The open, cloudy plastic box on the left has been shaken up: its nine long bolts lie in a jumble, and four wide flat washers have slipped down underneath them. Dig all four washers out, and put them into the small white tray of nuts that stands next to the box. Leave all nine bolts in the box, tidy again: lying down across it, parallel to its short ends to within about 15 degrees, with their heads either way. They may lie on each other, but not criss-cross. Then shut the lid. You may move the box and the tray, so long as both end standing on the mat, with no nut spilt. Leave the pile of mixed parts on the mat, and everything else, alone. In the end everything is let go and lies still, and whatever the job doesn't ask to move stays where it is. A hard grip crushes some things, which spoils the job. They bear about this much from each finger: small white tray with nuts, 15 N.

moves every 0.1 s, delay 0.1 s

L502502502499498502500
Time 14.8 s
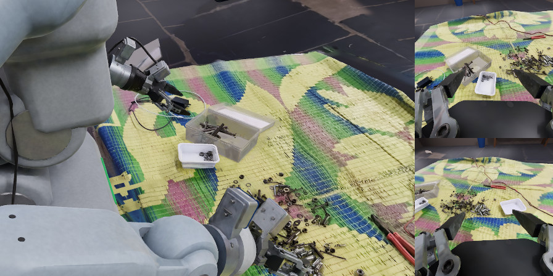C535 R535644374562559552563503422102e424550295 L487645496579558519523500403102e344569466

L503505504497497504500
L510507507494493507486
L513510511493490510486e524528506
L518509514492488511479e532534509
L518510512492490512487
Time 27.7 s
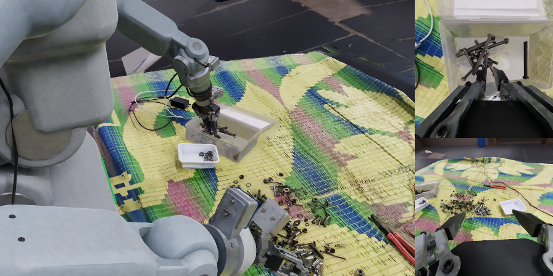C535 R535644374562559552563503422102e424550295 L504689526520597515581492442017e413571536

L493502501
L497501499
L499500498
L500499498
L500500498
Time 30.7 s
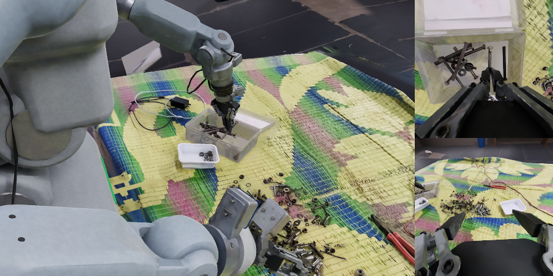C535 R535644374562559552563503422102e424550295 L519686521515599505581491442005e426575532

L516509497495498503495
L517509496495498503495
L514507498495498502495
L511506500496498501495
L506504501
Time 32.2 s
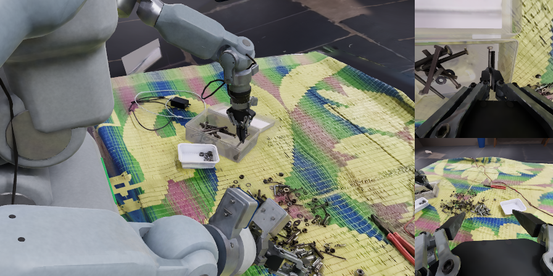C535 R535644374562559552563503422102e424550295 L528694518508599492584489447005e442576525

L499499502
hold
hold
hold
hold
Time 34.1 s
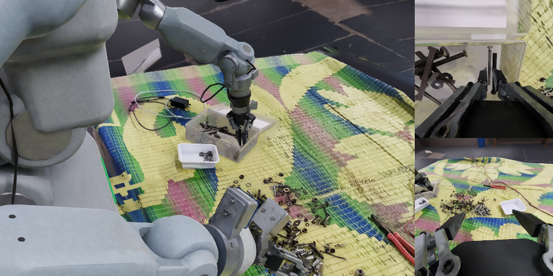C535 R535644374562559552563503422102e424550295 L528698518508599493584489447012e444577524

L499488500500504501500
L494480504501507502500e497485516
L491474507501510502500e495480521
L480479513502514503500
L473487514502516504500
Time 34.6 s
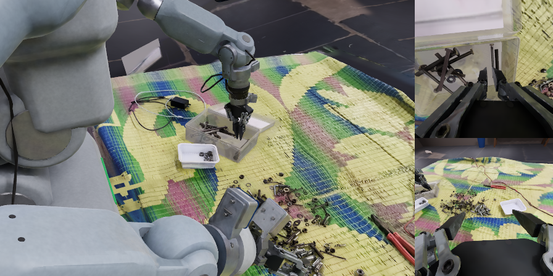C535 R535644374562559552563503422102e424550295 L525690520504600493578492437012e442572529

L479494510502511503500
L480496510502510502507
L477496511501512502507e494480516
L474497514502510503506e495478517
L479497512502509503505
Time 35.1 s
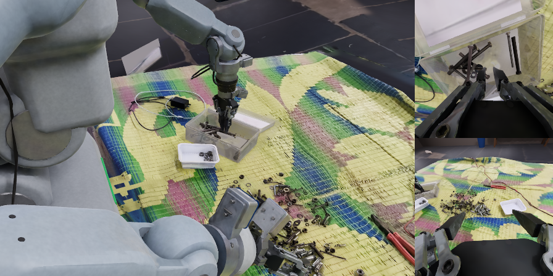C535 R535644374562559552563503422102e424550295 L512688527498600496563498423018e437565536

L484498506501508502500
L487498506501506501500
L489498506501505501500e503483509
L492498504500504501500e507482508
L493498506501504501500
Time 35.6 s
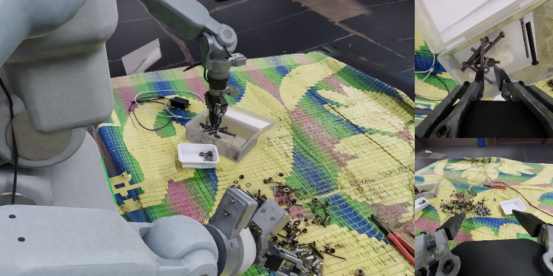C535 R535644374562559552563503422102e424550295 L505687530495600498555501416021e436559540

L493499505501503501500
L493500503500503501500
L493499503500503501500e507485505
L494499504e509483506
L497498505
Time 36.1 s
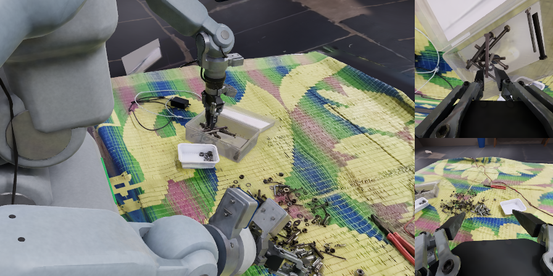C535 R535644374562559552563503422102e424550295 L502687531493600499549503413021e438555542

L499499502
hold
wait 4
L500503500
L500506500
L499506501
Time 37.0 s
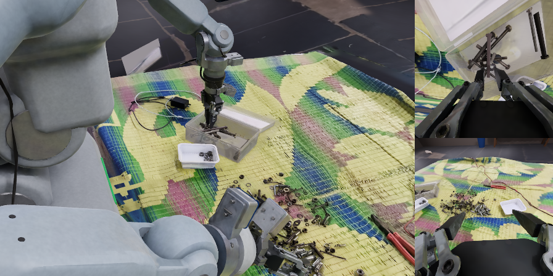C535 R535644374562559552563503422102e424550295 L501687532493600499549503413021e439552543

L498507500e512493499
L499508500e515492499
L499507503
L500507503
L500507501
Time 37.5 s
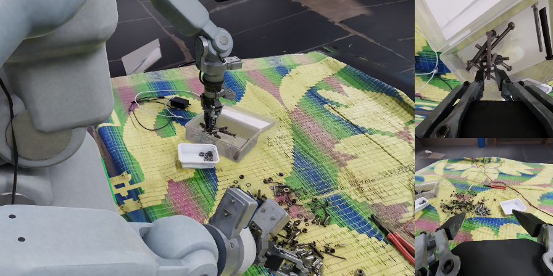C535 R535644374562559552563503422102e424550295 L501690532493600499549503413021e443551542

L499505500e508497498
L499503501e507495499
L500500502
L501500501
hold
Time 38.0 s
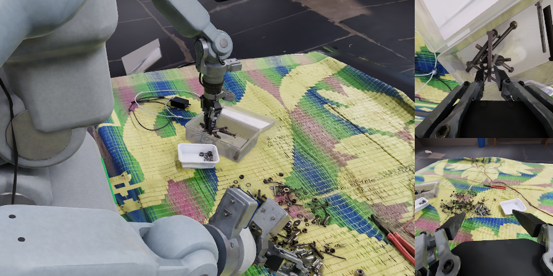C535 R535644374562559552563503422102e424550295 L501692532493600499549503413021e445550542

hold
L501500500500501500478
L501500500500501500478
L500500501500501500487
L500500502500500500493
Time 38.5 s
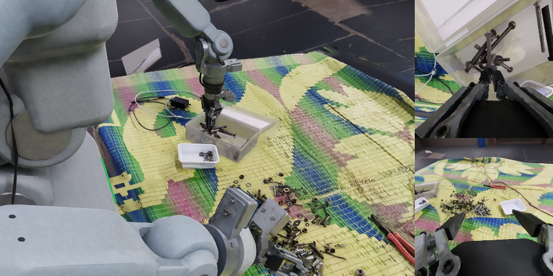C535 R535644374562559552563503422102e424550295 L501692532493600499549503413008e445550542

L500500501500500500493
L500500501500500500493
L500492499
L501485498
L509477491501496499493
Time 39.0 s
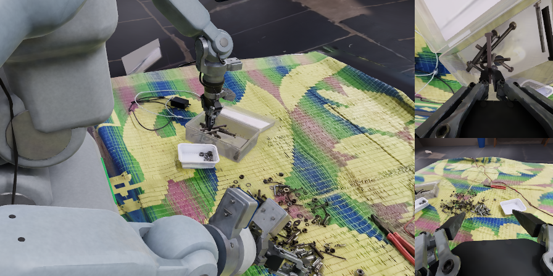C535 R535644374562559552563503422102e424550295 L501690532492600500549504413008e445549542

L517474484501493498493e504485504
L527483476501489496493e512493498
L529494477503487496493
L522500477502490497493
L524502477501489497493
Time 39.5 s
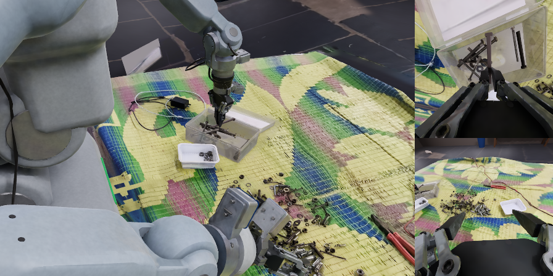C535 R535644374562559552563503422102e424550295 L510683525496600503563505423008e449547542

L525503478502486497493
L524503479502488497493
L517509485502490498493e504521488
L511514491502491498493e499524488
L507515491500492498493
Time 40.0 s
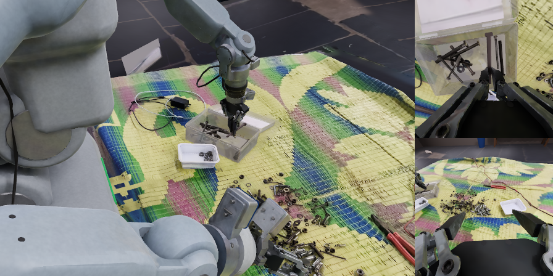C535 R535644374562559552563503422102e424550295 L521686517500600507577504437008e454553536

L506511494500494499493
L506507497501496499493
L503506497500497499493
L501507498e494512496
L500508499500497499493e493513495
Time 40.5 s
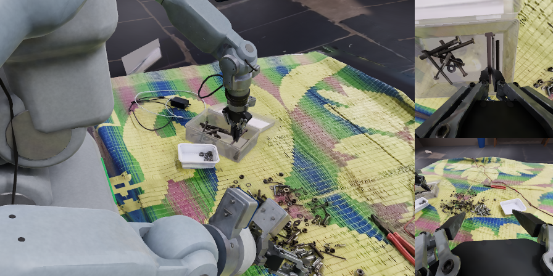C535 R535644374562559552563503422102e424550295 L523690515501600508582504443008e454559532

L500508497500497499493
L500508498
L502505499
L501502499
hold
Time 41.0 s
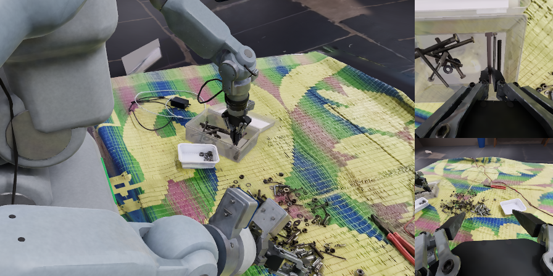C535 R535644374562559552563503422102e424550295 L522694515502600509584503445008e453563531

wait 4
L501504500
L501509500
L500512502
L499512503
L498507503500499501514
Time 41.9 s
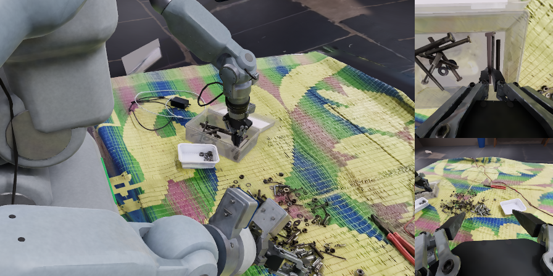C535 R535644374562559552563503422102e424550295 L523697514503600508584502445008e454564529

L497503502500499501506
L498501501
hold
hold
hold
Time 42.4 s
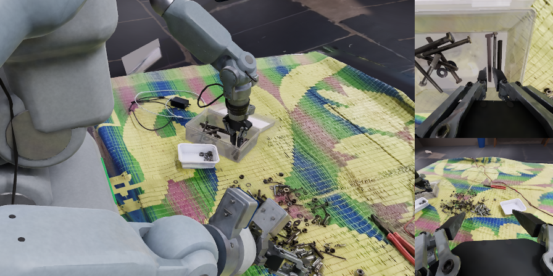C535 R535644374562559552563503422102e424550295 L523698515502600508584503446014e454565529

L498494501500498500500
L498487500500497501500
L491480505498493501500e482498512
L484475508497489501500e473497516
L473483514498487502506
L470491511497488502506
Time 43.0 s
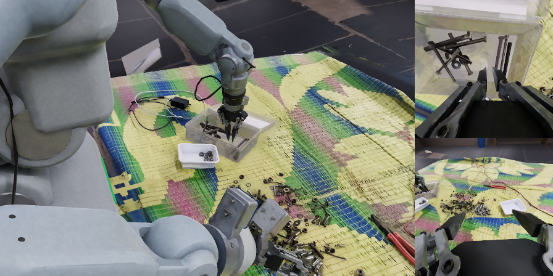C535 R535644374562559552563503422102e424550295 L517691518498600506590504457014e447564533

L469496511497490502500
L481497509499494501500e478505505
L485498506499495501500e479508501
L484498503498494501500
L481499509499494501500
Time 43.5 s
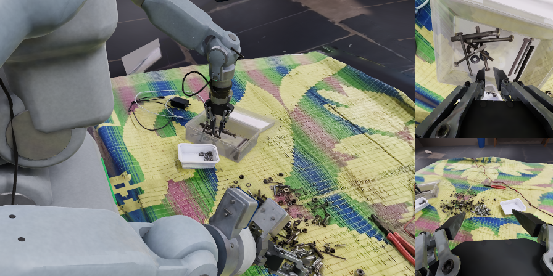C535 R535644374562559552563503422102e424550295 L507689522495600503595506468019e437564537

L485498507499495501500
L489498504499496501500
L492498504500497500500e486506499
L495499503e487509497
L494500501499498500505
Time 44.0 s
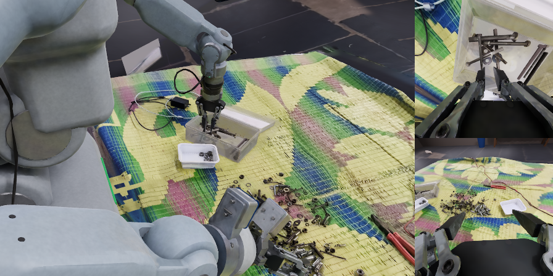C535 R535644374562559552563503422102e424550295 L500688526493600502597507476019e431564539

L494499503499498500505
L493499504499497501500
L493500504
L495500503500498500500e491505498
L496500504e492505498
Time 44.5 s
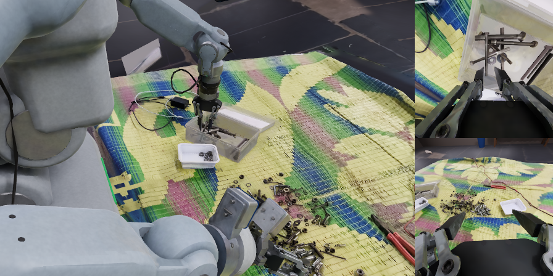C535 R535644374562559552563503422102e424550295 L497689527492600500598508480023e428565539

hold
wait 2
L499503501
L498508502500502500500
L498511502
L498512500
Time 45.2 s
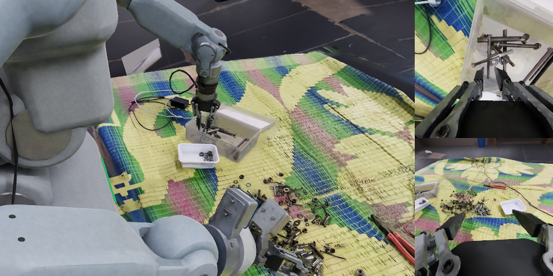C535 R535644374562559552563503422102e424550295 L496690528492600500598507479023e426567538

L498510499e498509494
L498507500e497508494
L499503499500499500476
L500501501500500500476
L500501500500500500485
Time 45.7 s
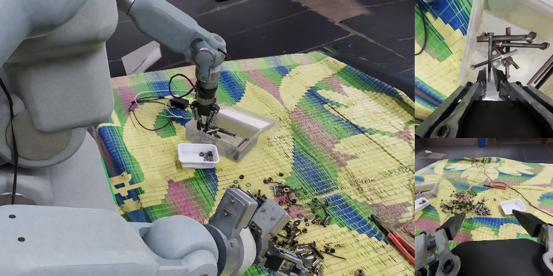C535 R535644374562559552563503422102e424550295 L495693527492600500597508479010e426569536

L501500500500500500495
L501500501500500500495
L501500500500500500495
L502495500
L504489500
L518485496498505500495
L529484492497509500495
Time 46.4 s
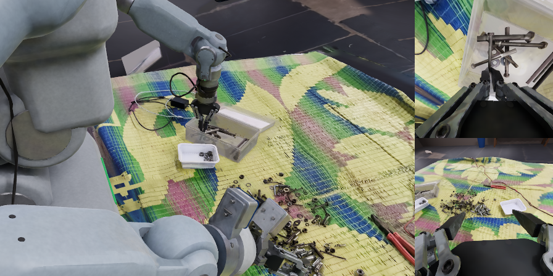C535 R535644374562559552563503422102e424550295 L496691527491600499597509477006e427569536

L537491488497511500495
L534498487497512501495
L529502490497511501495
L519501496498506501495e518506489
L514503498499505501495e515505490
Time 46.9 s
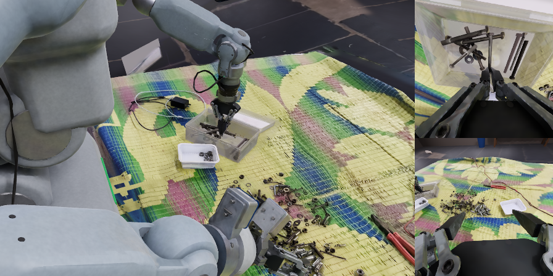C535 R535644374562559552563503422102e424550295 L512689520490599495591507459006e440571531

L514505496498506500495
L514505495498506500495
L511504497499504501495
L509504498500503501495
L508503498499503500495
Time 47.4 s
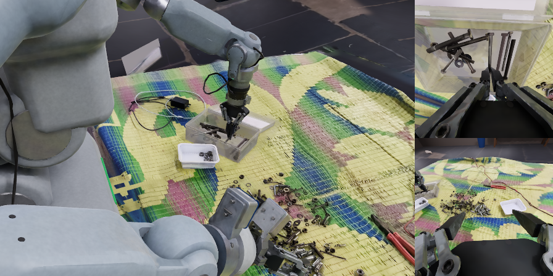C535 R535644374562559552563503422102e424550295 L518691518488599493587507451006e447572526

L504501500
L503503501500502500495
L503505499500503500495e510496498
L503506497499503500495e512495497
L502504501500503501495
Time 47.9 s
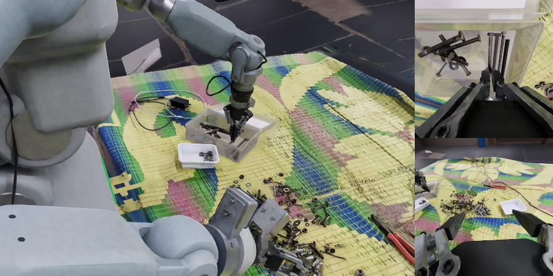C535 R535644374562559552563503422102e424550295 L520692517488599492585506448006e451572525

L501502501
hold
hold
hold
L500504500
L499509500
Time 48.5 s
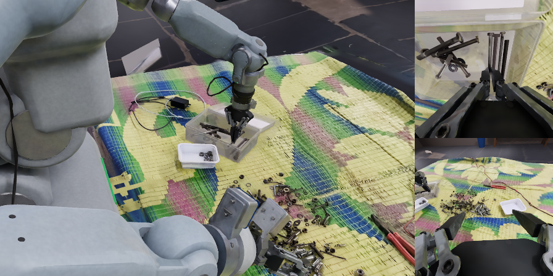C535 R535644374562559552563503422102e424550295 L521694517487599493584507446006e453571523

L498511499
L497512499
L498508499500500500514
L498503500500500500507
L498501500
